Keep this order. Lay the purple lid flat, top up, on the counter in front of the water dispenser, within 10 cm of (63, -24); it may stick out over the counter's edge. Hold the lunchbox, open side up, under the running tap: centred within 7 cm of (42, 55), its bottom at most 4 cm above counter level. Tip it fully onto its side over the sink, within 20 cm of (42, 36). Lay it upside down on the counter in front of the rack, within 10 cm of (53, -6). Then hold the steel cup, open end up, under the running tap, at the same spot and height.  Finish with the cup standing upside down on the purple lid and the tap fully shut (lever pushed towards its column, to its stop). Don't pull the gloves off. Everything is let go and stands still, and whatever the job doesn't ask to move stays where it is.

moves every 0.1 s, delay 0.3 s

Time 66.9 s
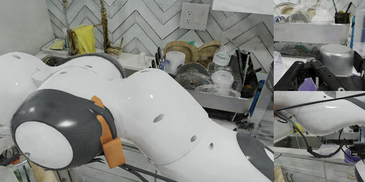C537 R578621356511496599599500489058e479551310

R499503500
R499503500
R499503500
R499503500
R499502500
R499502500
R499502500
R499502500
R499502500
R499502500
R499502500
R499502500499500500525
R499502500499500500525
R499502500499500500525
R500498501500500500519
R501493501501500499510
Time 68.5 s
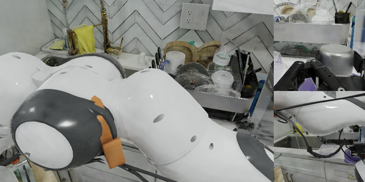C537 R578622356511497599599501489064e479551310

R501491501
R501490501
R501491501
R500492501
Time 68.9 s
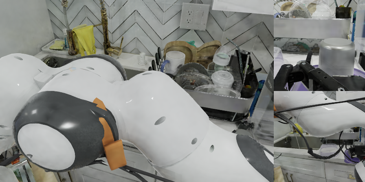C537 R577624356511498599599501489083e480551310

R499494501
R499496501
R498497501
R498498501
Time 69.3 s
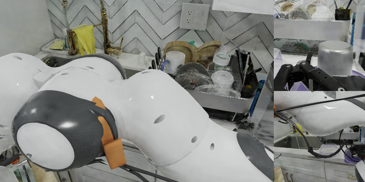C537 R578623356510498599599500490083e480551310

R493481499
R487463498500500500500
R476458503498500501463
R466460508497499501463
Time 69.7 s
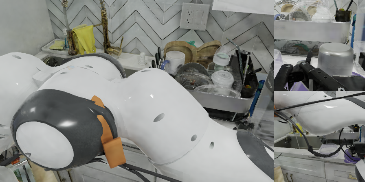C537 R578621356510497599600500490083e478549310

R462471511496499502466
R456484516495498503475
R453493519493498503485
R451499521492499502494
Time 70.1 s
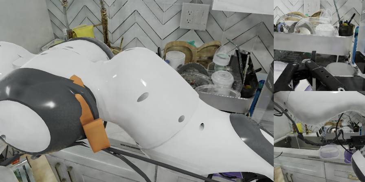C537 R573610357509496600600498491066e474543311

R461502517493500501500
R460501517492500500500
R458501517492499499500
R454501518491499499500
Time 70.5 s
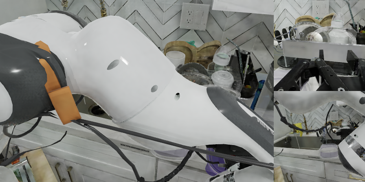C537 R562605363506499600600501494046e465534314

R463501514492499499500
R461500515492499499500
R459500516492499499500
R455500518492499499500
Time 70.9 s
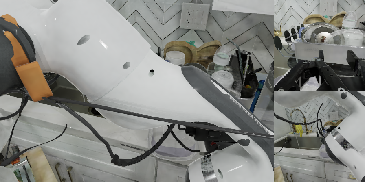C537 R551604368504502600600501496046e457527316

R463501515493499498500
R462500516492499498500
R460500516492499498500
R456500519491498498500
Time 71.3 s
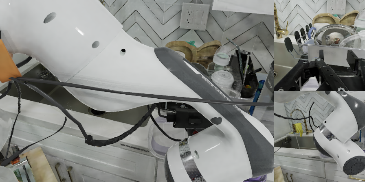C537 R540602374502506600600502498046e448521317

R463501515492499498500
R463500517492499498460
R462501519492499499460
R459501523492498499460
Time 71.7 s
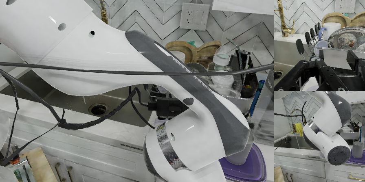C537 R530601379500510600600502499046e438517318

R467502518493499499466
R469502521493499499475
R470501524493500500484
R468501529493500500493
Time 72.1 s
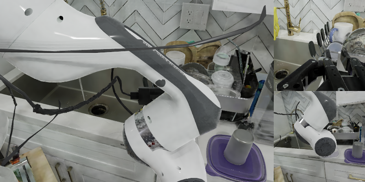C537 R519600385498513599600501502020e429514318

R476501524494501500500
R476500526495502500500
R477500527495503500500
R474500531495503500500
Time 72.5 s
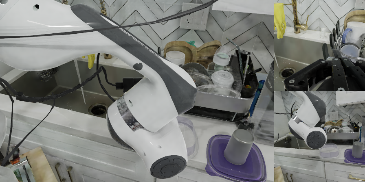C537 R509600393495518598600500505000e420512318

R479500525495502500500
R478500526495502500500
R477499527495502500500
R474500532495503500500
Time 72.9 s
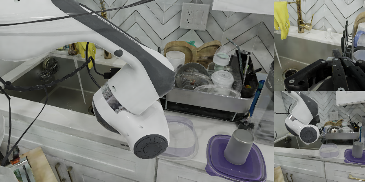C537 R501600402495521598600500505000e412512318

R479500526496502500500
R479500527495502500500
R480500529495503500500
R479501534495503500500
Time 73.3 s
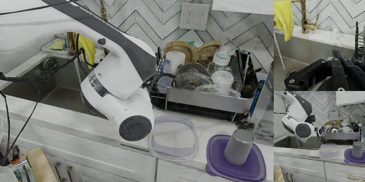C537 R493600410494523597600500506000e406512318

R483501527496502500500
R488502530496502500500
R494503534497503500500
R497505540497504500500
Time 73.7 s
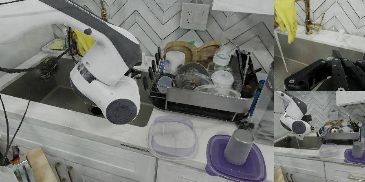C537 R485600420494526596600500506000e401512317

R502506547497503500500
R509508552497503500500
R515511555498503500500
R517512545498503500500
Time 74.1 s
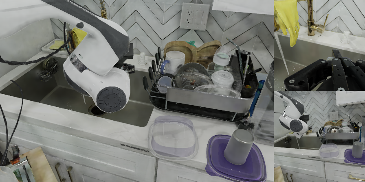C537 R480600428495528596600500505000e400513318

R518514546498503500500
R520515548498503499500
R520514553498503499500
R517513546
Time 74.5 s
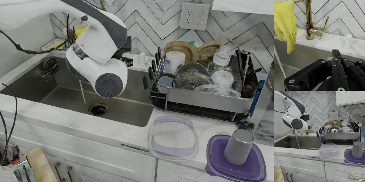C537 R480601441497529596600501503000e405512322

R517513548
R518514550499503498500
R519514555499503498500
R517513546499503498500
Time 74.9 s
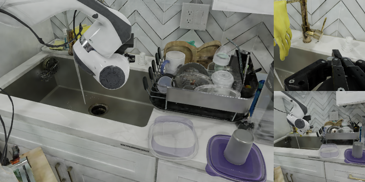C537 R482603452498529596600502502000e413513328

R517514548499502499500
R518514550499503499500
R519514555499503499500
R516513547498503498500
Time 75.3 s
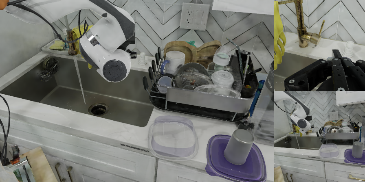C537 R483604463499529596600502500000e421514334

R516514549498503498500
R517514550498504498500
R518514555499504499500
R516513546499503499500
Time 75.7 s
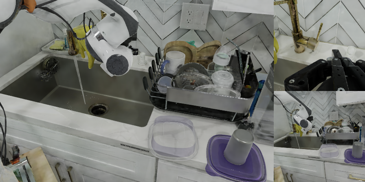C537 R485606475501530595600502499000e429518341

R517514548499503499500
R518515550499504499500
R519514555499504499500
R516513546499503499500
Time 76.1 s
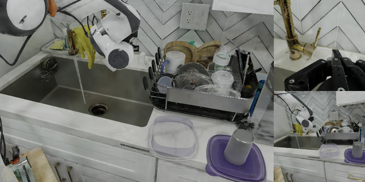C537 R487608487502530595600502497000e435522348

R514514547499503499500
R514514549499503498500
R513513547498504498500
R508513548499503498500
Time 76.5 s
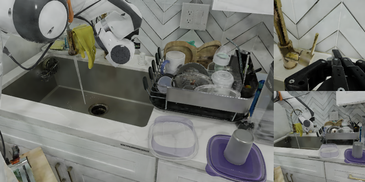C537 R488610498503530595600502496000e441528356

R503513547499503499500
R497512540499503499500
R493510534499503499500
R491508525499503498500
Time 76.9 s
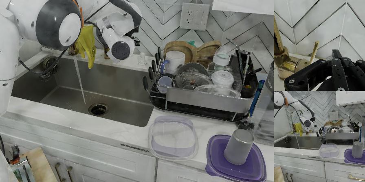C537 R488612510504530595600502495000e444535363

R490506519499503498500
R491505514499503498500
R491505512
R491506511
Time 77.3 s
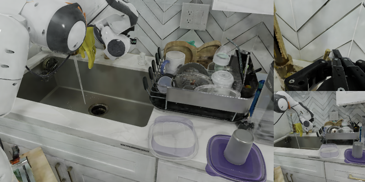C537 R483613518505530595600502495000e444539368

R491507510
R491508509
R489509510
R485509511
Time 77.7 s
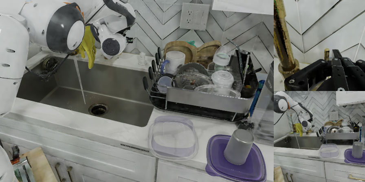C537 R479612520506530595600502493000e443540370

R481508512
R481508512
R481508512
R481508511
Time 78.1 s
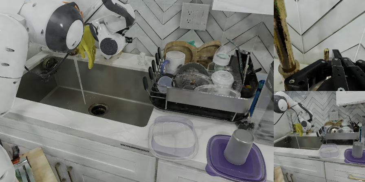C537 R479612520508530595600501491000e442540370

R481508511
R491506501
R501504491
R506498479
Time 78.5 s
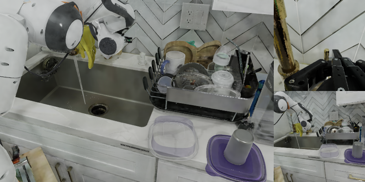C537 R479612520509530595600501491000e442539370

R511492466
R512488467e496477475
R508477459500498500540e488468467
R501469453500498501540
R496461446499498501540
R494454442499498500540
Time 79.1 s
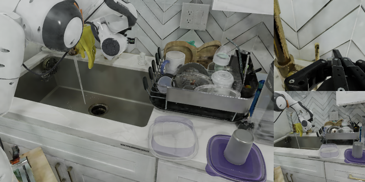C537 R484610513509531595600500491003e442535365

R493465455499498500540
R492479469499498500540
R491494482499498501540
R493503491499498501540
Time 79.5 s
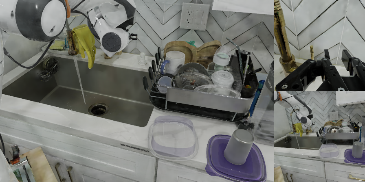C537 R485600503509531595600500491033e437527357

R496505495500498501533
R499503497500498501524
R501500497500499500515
R501498498500499500507
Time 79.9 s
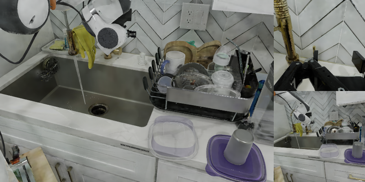C537 R483596497508531595600500491068e433523351

R500497500
R499498500
hold
hold
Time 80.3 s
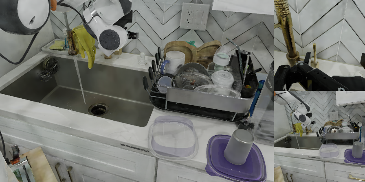C537 R483597496507531595600500493088e433523351

hold
hold
hold
hold
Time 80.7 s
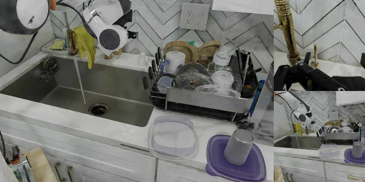C537 R483597496507531595600500493088e433522350

hold
hold
hold
hold
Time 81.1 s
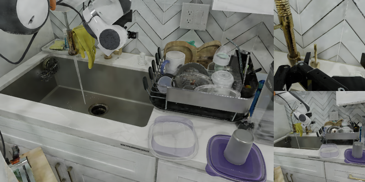C537 R483597496507531595600500493088e433522350

hold
hold
hold
hold
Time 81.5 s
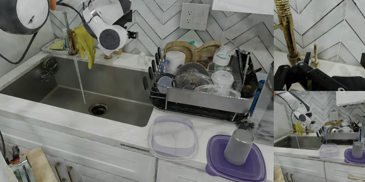C537 R483597496507531595600500493088e433522350

done
